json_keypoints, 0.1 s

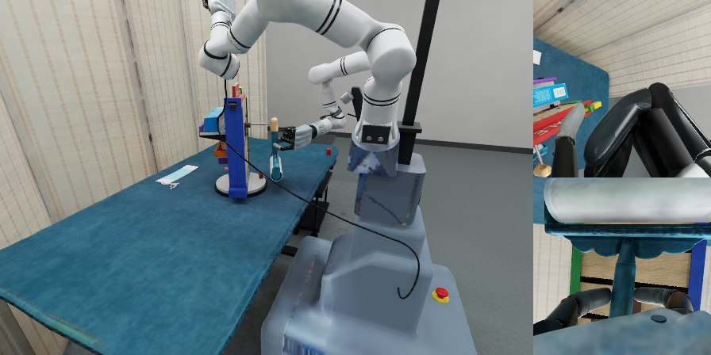R 349 -52 185, 95 17 -27, -20 98 -8, 24, tips -2 96 120, -15 117 149, -15 87 76, -34 79 72, -51 80 66. L 509 47 583, 55 -72 -41, -3 -51 86, 88, tips 6 71 142, 17 149 151, 21 87 84, 37 78 73, 54 80 67. Camera 1 906 486, 34 -85 -40, -93 -37 -1
{"right": {"points": [235.3, -72.0, 217.2, 353.4, -73.0, 186.8, 344.7, -30.3, 183.2], "thumb": [-2.1, 95.5, 120.2], "index": [-14.6, 116.5, 149.4], "middle": [-15.4, 86.8, 76.4], "ring": [-34.2, 78.7, 72.5], "little": [-51.4, 80.2, 66.2]}, "left": {"points": [442.5, 133.4, 632.4, 507.3, 18.8, 629.1, 510.4, 74.3, 536.3], "thumb": [5.7, 70.7, 142.4], "index": [17.2, 149.5, 150.7], "middle": [21.2, 86.7, 83.7], "ring": [37.0, 77.6, 72.6], "little": [54.4, 80.3, 67.3]}}

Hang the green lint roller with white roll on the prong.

{"right": {"points": [246.6, -67.6, 217.0, 362.5, -56.9, 186.0, 358.5, -37.4, 184.3], "thumb": [-2.2, 95.4, 120.6]}, "left": {"points": [442.5, 133.4, 632.4, 507.2, 18.8, 629.3, 510.3, 74.5, 536.1], "thumb": [5.7, 70.9, 142.3], "index": [17.4, 148.6, 150.8], "ring": [37.0, 77.7, 72.5]}}
